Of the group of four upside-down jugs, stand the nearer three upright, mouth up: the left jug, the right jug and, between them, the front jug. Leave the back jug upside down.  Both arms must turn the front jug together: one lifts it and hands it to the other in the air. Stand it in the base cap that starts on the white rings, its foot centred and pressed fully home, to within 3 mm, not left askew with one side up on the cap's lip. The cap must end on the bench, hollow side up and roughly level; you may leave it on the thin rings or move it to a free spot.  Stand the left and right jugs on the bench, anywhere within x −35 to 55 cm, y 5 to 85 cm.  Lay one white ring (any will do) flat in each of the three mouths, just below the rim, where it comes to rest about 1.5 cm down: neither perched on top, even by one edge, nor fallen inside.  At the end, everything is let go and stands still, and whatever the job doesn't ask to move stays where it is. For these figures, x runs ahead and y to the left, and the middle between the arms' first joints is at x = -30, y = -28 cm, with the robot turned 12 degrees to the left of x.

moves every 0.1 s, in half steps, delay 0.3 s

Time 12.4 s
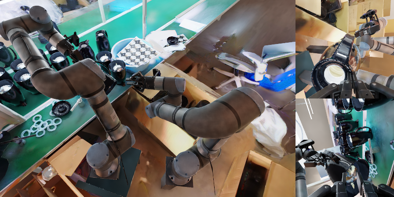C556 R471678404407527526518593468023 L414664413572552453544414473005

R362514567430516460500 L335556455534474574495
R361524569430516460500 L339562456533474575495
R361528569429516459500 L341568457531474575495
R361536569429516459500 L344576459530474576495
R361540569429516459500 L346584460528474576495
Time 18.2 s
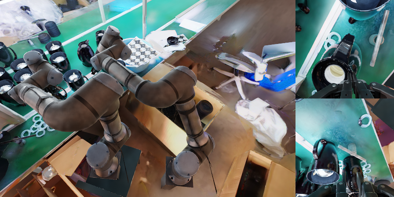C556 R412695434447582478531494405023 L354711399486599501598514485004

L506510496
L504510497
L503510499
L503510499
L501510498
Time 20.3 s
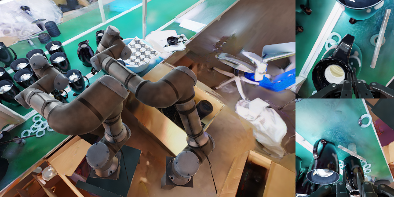C556 R412695434447582478531494405023 L356714398481598504597520486004

hold
hold
hold
R489502499 L504480500
R479502497 L507460499
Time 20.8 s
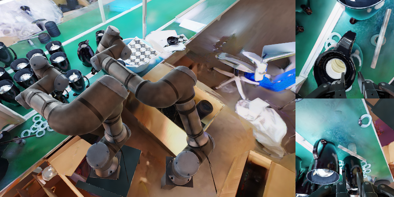C556 R412695434447582478531494405023 L356714398480598504597520486028

R456506495 L488422479500498500500
R436512494 L469392459501496498500
R413522492 L434380429501486494500
R393530491 L405378406499478488500
R379538489 L381388388499470484500
R368544488 L366398376501464480500
R365544486 L354412368500460478500
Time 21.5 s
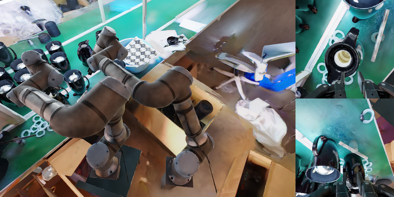C556 R405696433447582478530494405023 L352703394481598504597519488028

R365544486 L350422364500458478500
R377536488 L351438367500460478500
R390530489 L354450368499462479500
R413522492 L379466391499470484500
R433516492 L403478411500476487500
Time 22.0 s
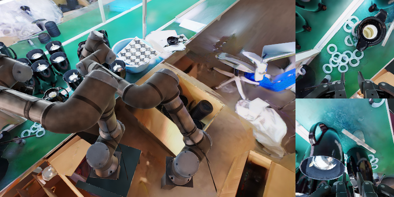C556 R385702432447582478531494405023 L332687376491600501599509506028

R456510495 L435488440500484491500
R473506496 L462494464500490496500
R486504498 L478496481
R494504499 L489498490
R498504499 L495500496
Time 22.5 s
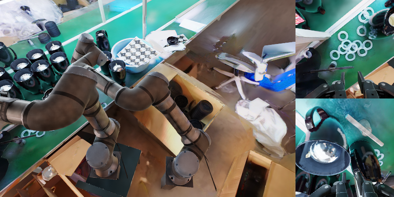C556 R373705431447582478531494405023 L316682361499600500598501521028

hold
hold
hold
hold
hold
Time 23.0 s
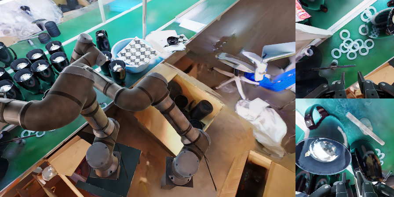C556 R372705430447582478531494405023 L313682359499600500597501523028

R499516497
R498532495
R497556492
R497576492
R497582492
R498582495
R499566497
R500548500
R500528500
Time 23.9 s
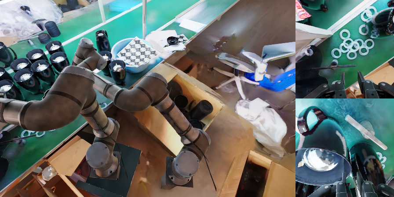C556 R371712429447582478531494405023 L313682359500600500597501523028

R500516500
R499508502500500500476
R498504504500500500476
R498502504500500500476
R498498504
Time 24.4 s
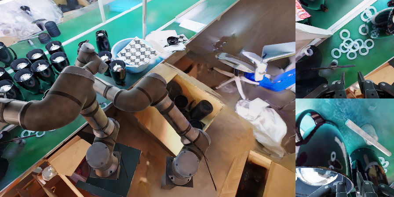C556 R371721429447582478531494405023 L313682359500600500597500523028

R498496504500500500484
R501496503500500500492
R501496503500500500492
R501496503502500501492
R501496503
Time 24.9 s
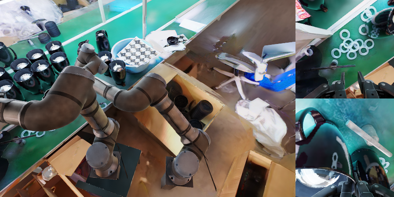C556 R371721429447582478531494405007 L313682359500600500597500523028

R500496500
R500496500
hold
R501496498
R499496497
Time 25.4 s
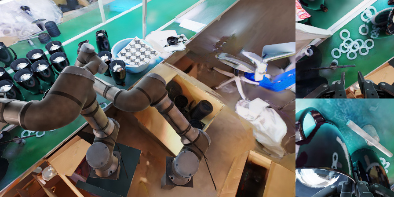C556 R371721430447582478531494405007 L313682359500600500597501523028

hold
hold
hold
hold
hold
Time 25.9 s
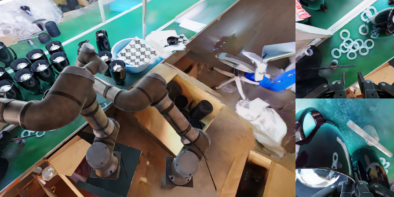C556 R371721429447582478530495405007 L313682359500600500597501523028

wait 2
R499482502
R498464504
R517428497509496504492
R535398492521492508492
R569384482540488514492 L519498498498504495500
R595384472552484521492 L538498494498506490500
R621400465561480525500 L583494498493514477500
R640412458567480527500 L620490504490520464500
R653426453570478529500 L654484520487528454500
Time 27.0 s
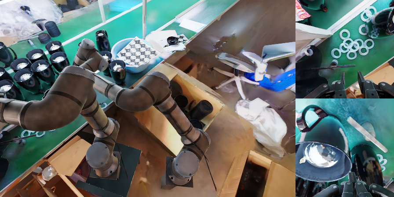C556 R375709429445582483533503406001 L314682359500600500597500523028

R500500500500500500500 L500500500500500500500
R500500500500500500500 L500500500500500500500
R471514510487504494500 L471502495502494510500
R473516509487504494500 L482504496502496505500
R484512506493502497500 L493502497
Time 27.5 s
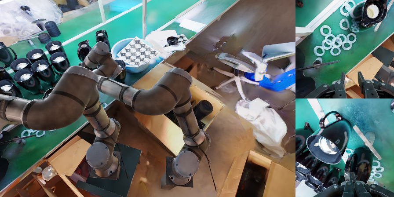C556 R391697424436577501539534415000 L327681360513599496598488515028

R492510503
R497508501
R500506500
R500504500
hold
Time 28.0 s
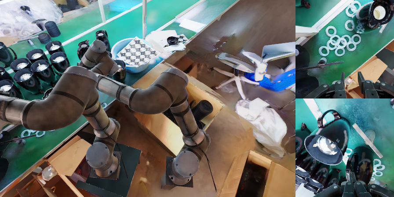C556 R387698425437578498539529412000 L324681359510599497598491517028

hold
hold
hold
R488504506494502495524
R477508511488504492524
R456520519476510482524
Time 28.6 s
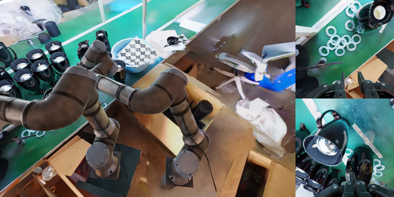C556 R387699425438578498539528412000 L324681359510599497598491517028

R440532524464514474524
R429542528456518468517
R424548530450518465500
R432540527457516470500
R440532523464514474500
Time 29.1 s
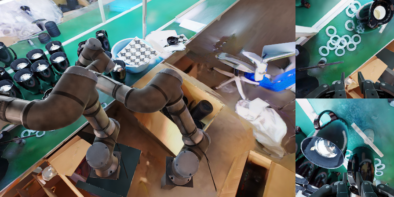C556 R384700426441581494538521410021 L324681359510599497598491517028

R461520517476510482500
R477512511485506489500
R488506506492504494500
R495504502
hold
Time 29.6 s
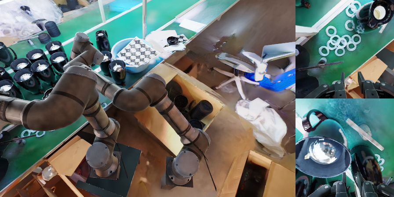C556 R373706431454586479531494405024 L324681359510599497598491517028

hold
hold
hold
hold
R505512498504498502500
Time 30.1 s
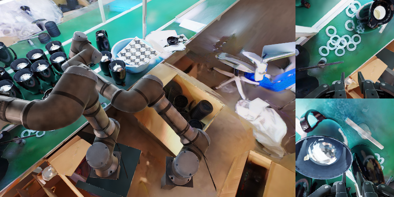C556 R372707431455587478529491405024 L324681359510599497598491517028

R512526494505498503500
R515550492507496503500
R515564492506496505500
R512572493505498503500
R508574493
R506556496
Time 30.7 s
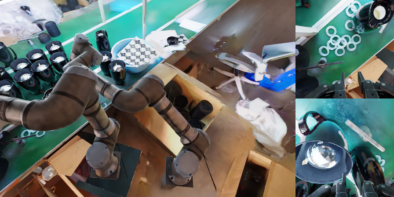C556 R372711431455587478530492405024 L324681359510599497598491517028

R504538497
R502522496
R499510497
R498502499502498501476
R497498501501498503476
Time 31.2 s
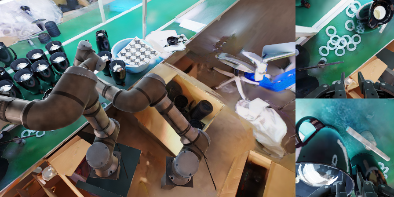C556 R374721430455587479530493405024 L324681359510599497598491517028

R497498501502498501476
hold
R499498502500500500483
R499498502500500500494
R500500500500500500494
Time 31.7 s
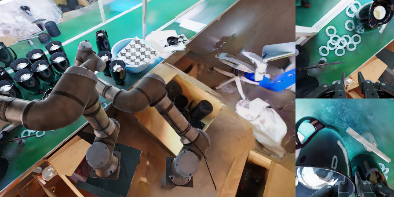C556 R374722430454587480531494405017 L324681359510599497598491517028

R500500500500500500494
R499480502
R496462503
R518426504511496505494 L517500510499502497500
R538394505523492509494 L533500520497504492500
R574380502540486514494 L571496541495508482500
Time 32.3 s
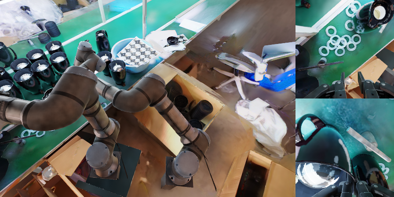C556 R374721431454587480531494405006 L324681359510599497598491517028

R602376500554482521494 L603494558492514474500
R629388495563480526494 L635488575490520464500
R647400490568478530494 L656484586489524457500
R661414484569476533494 L671478593487528449500
R670424479570476534494 L678474596486530447500
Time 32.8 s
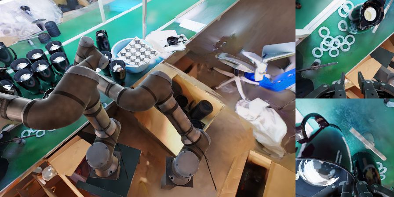C556 R379709431452587487535505406006 L329681362514599495598486515028

R675432473570476535494 L682470598484532441500
R678438470569476537494 L684466597485532439500
R681444465568476539494 L684462597483534439500
R684448459567476541494 L684460597482534436500
R684454453564476542494 L682458596482536436500
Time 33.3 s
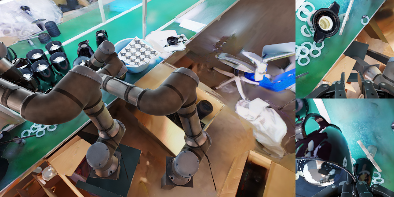C556 R404695429437577511542546422005 L356678377539591484592461502028

R684456448562478543494 L682458598481536433500
R683460441560478542494 L682456598481536433500
R683464437557478543494 L682456598481536433500
R680466429555480542494 L681456600481536433500
R679470422553480543495 L679456599483536434500
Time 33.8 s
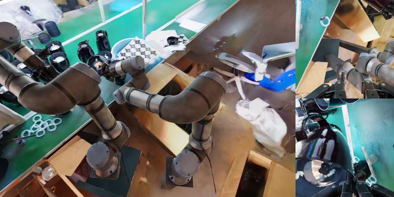C556 R431689424420555525537577447005 L384672392562571467573432492028

R675472413549480541495 L678456601483534434500
R672476405547480540494 L677458602483534434500
R662482398542482538494 L676460604484532437500
R651486393537484533495 L675462606483532439500
R623490406529488527495 L667470606486526451500
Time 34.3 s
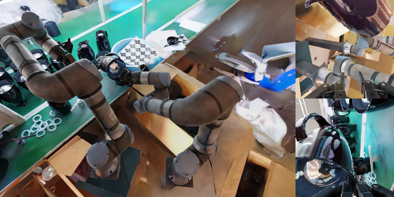C556 R455684415409531527523593472005 L409666406574546450547412488028

R596494420522492519495 L657476604488522461500
R562496443514494513495 L629486588492514474500
R539498465507496508495 L601494571494508484500
R521500479505498504495 L566498547498504490500
R511500490 L540500528
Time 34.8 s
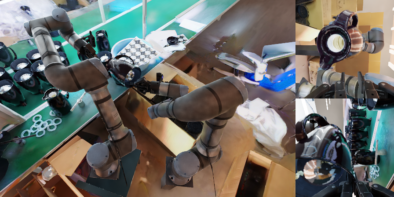C556 R478682400403508523507600493005 L437660423574517435514401491028

R505500494 L522500515
R502500496 L512502508
L505502504
L503502504
hold
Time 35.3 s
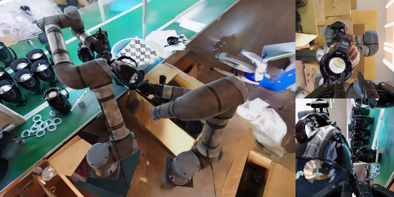C556 R482682397403505522504600496005 L447659430573512432509401492028

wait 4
L510502489502502492500
L521506479506502483500
L538506463508502479500
L551504449508502479500
L547502454507502486500
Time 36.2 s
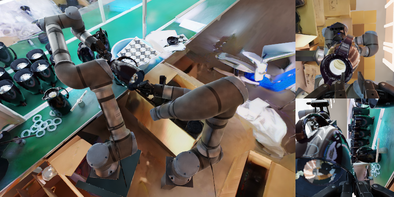C556 R482682396403505522504600496005 L447659431573512432508401492028

L539502461504502491500
L526500473
L517500484
L509498491501500498471
L504498495500500500471
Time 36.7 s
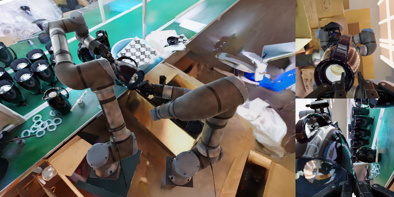C556 R482682396403505522504600496005 L453660425573506432498401489028

L502498496500500500471
hold
L501498498500500500484
L500500500500500500493
L500500500500500500493
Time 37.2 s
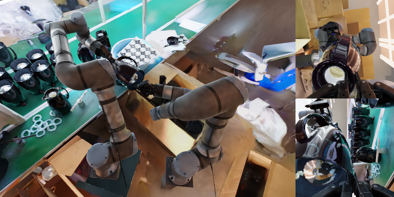C556 R482682396403505522504600496005 L455660423573506432497401488011

L500500500500500500493
R502500501500500500514
R502500501500500500511
R502500501500500500511
R500500500500500500511
R500506500500500500508
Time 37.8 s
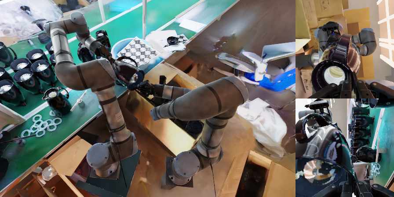C556 R482682396403505522504600496005 L455660423573506432497401488006

R500514500
R500514500 L483498516
R500514500 L467496531
R500510500 L429500528505496507495
R500508500 L394506518511492514495
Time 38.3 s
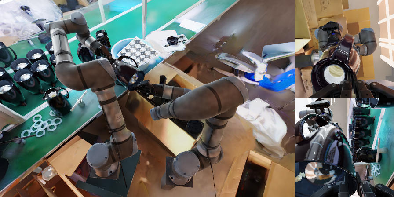C556 R482682396403505522504600496016 L455660423573506432497401488005

R495506520499500493508 L379522517521484530495
R488506539501498485508 L372538518530478543495
R476506582504496469508 L378552528536474555495
R465504619509492453508 L385560536541472562495
R458508648512488437500 L393568547541470566495
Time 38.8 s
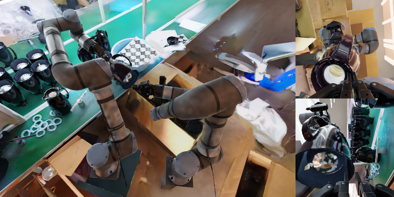C556 R482683397403506522505600496016 L444661426574513434503401484005

R455510665513486426500 L399572554542470569495
R454514671515484418500 L404576558542470571495
R453516673515482412500 L406578562539470572495
R454518671515480408500 L409582565538470574495
R455522669515480403500 L413584567538470574495
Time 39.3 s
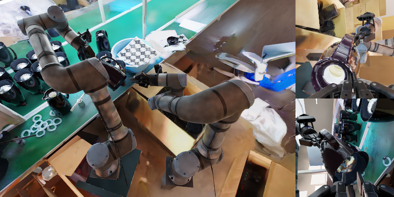C556 R477686415406528519529596500024 L428670432572549451537413467005

R457524664516478401500 L414586568535472575495
R460528658516478401500 L416588569534472576495
R464532649514480405500 L421590569533472575495
R464534645515480408500 L423592569532474577495
R467540639514482409500 L425596568531474579495
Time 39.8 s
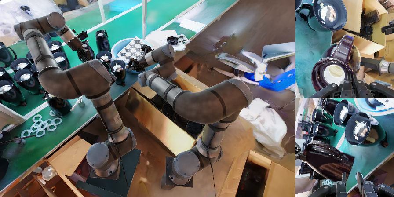C556 R469690441427566516568573511024 L414683441552581474571442460005

R468544637514482409500 L428600568529474578495
R471552626515482414500 L434604564527476577495
R473560616514482416500 L440608560526476576495
R478556592512486433500 L453598546520482560495
R482552569511488445500 L466588535516486545495
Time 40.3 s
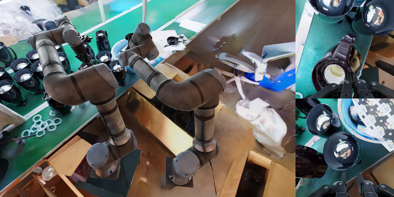C556 R464696463465592517592531523024 L403698452517598493592481465004

R488534543506492463500 L479560521511492528495
R492520525504496478500 L488540512506494516495
R497508512502498487500 L495524506503498508495
R497502505 L496512503
L499506502
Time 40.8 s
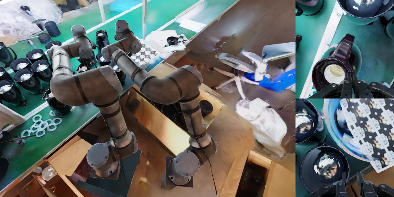C556 R461705477496598521595498530024 L396712458488599503595512473004

R498496499 L499504502
R498496499
R498496499
hold
hold
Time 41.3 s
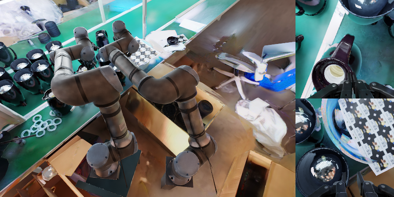C556 R461706478500598521595494531024 L396714459486599504595515473004

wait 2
R502518501 L498514499498494499495
R501534503 L498528499497488501495
R501564503 L498532499497488501495
R501590503 L500532500497492501495
R501598503 L500524500497494501524
R501598503 L500514500499498502524
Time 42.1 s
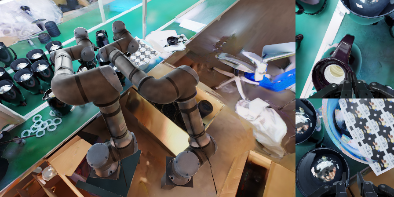C556 R460707478499598521595494531024 L396716459486599503596515475004

R504578502 L500508500499498502524
R504558502 L501504498500500500524
R504536500 L501504498500500500514
R503522499
R500514500500500500476
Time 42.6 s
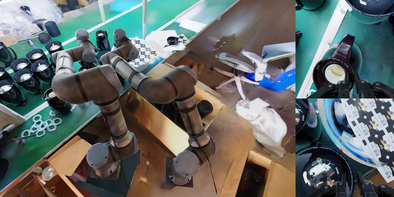C556 R460720478499598521595494531024 L395719459485599502596515478021

R498508499500500500476
R498506499500500500476
R498504499
R500504500500500500483
R500504500500500500495
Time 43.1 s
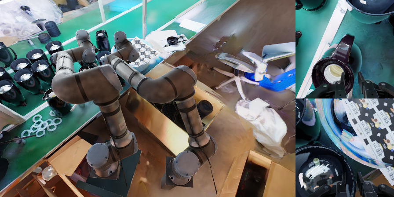C556 R460723478499598522595494531024 L396719459485599502596515478028

R501504498500500500495
R501504498500500500495
R503504499
R501504498
R501504498
R501504498
